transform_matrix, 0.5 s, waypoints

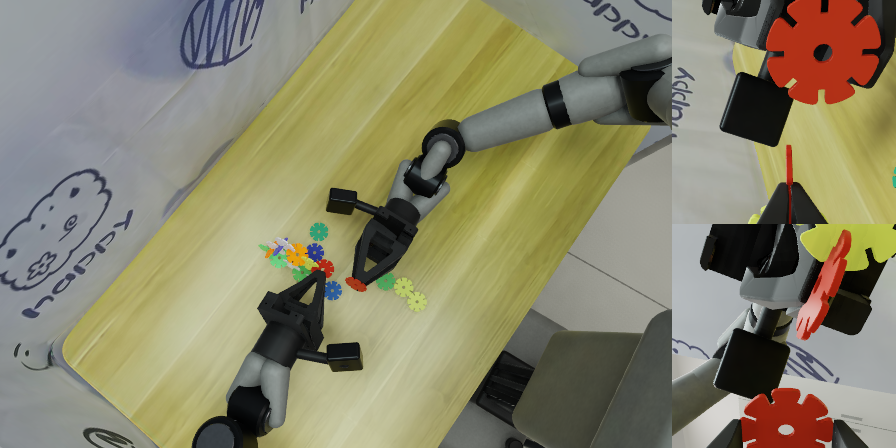R 329 18 161, 3 95 31, 0 31 -95, 32. L 381 49 162, 5 -94 -32, -36 29 -89, 1. Camera 330 91 875, 10 -17 -98, -86 -52 0
right matrix: 1.000 0.002 0.029 0.329 -0.029 0.310 0.950 0.018 -0.007 -0.951 0.310 0.161; gripper: 0.032
left matrix: -0.931 -0.362 0.049 0.381 -0.161 0.285 -0.945 0.049 0.328 -0.888 -0.324 0.162; gripper: 0.001

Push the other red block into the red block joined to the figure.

right matrix: 1.000 0.001 0.029 0.338 -0.028 0.307 0.951 0.017 -0.008 -0.952 0.307 0.162; gripper: 0.028
left matrix: -0.931 -0.361 0.050 0.382 -0.161 0.283 -0.946 0.048 0.327 -0.889 -0.321 0.162; gripper: 0.000
